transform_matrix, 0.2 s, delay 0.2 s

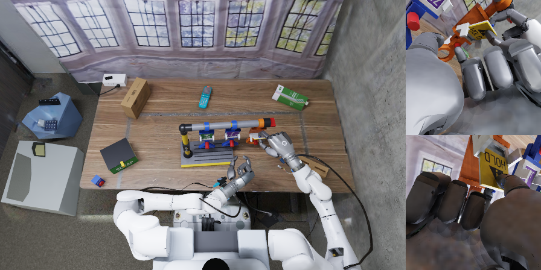R 472 -207 270, 56 55 -62, -77 5 -64, 3, tips -45 -154 233, -44 -165 232, -21 -141 139, -5 -146 136, 10 -155 126. L 399 -123 215, 100 2 8, 2 -100 4, 22, tips -45 147 226, -45 178 225, -19 148 133, 3 148 132, 18 157 122. Camera -38 34 1387, 43 1 -90, -1 -100 -2
right matrix: 0.323 -0.766 0.556 0.472 -0.831 0.052 0.554 -0.207 -0.453 -0.641 -0.620 0.270; gripper: 0.003; thumb: -0.045 -0.154 0.233; index: -0.044 -0.165 0.232; middle: -0.021 -0.141 0.139; ring: -0.005 -0.146 0.136; little: 0.010 -0.155 0.126
left matrix: -0.085 0.019 0.996 0.399 0.034 -0.999 0.022 -0.123 0.996 0.036 0.084 0.215; gripper: 0.022; thumb: -0.045 0.147 0.226; index: -0.045 0.178 0.225; middle: -0.019 0.148 0.133; ring: 0.003 0.148 0.132; little: 0.018 0.157 0.122

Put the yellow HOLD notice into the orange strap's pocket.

right matrix: 0.315 -0.761 0.567 0.479 -0.842 0.051 0.537 -0.205 -0.438 -0.646 -0.625 0.261; gripper: 0.000; thumb: -0.046 -0.154 0.233
left matrix: -0.084 0.019 0.996 0.399 0.035 -0.999 0.022 -0.123 0.996 0.037 0.084 0.215; gripper: 0.025; thumb: -0.044 0.148 0.226
